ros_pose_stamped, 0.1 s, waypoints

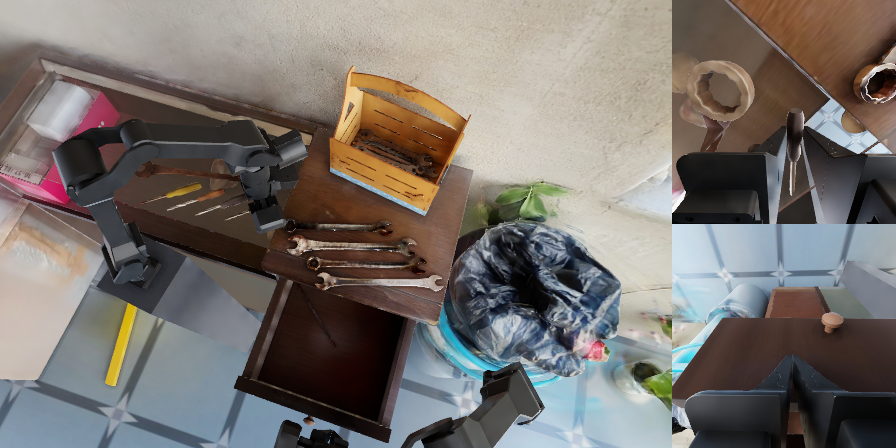R -180 -102 -52, 39 -2 -92, 1 100 -2, 0. L 219 194 22, -4 5 -100, -77 -64 0, 12. Camera -97 -82 881, 35 11 -93, 31 -95 0
right_pose: {position: {x: -0.1802, y: -0.1023, z: -0.0517}, orientation: {x: 0.003, y: 0.980, z: -0.011, w: 0.197}}
right_gripper: {position: 0.0000}
left_pose: {position: {x: 0.2188, y: 0.1944, z: 0.0220}, orientation: {x: -0.904, y: 0.426, z: 0.031, w: 0.014}}
left_gripper: {position: 0.0121}

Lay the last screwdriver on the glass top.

right_pose: {position: {x: -0.1659, y: -0.1025, z: -0.0514}, orientation: {x: 0.002, y: 0.980, z: -0.013, w: 0.200}}
left_pose: {position: {x: 0.2192, y: 0.1945, z: 0.0278}, orientation: {x: -0.904, y: 0.427, z: 0.029, w: 0.018}}
left_gripper: {position: 0.0205}
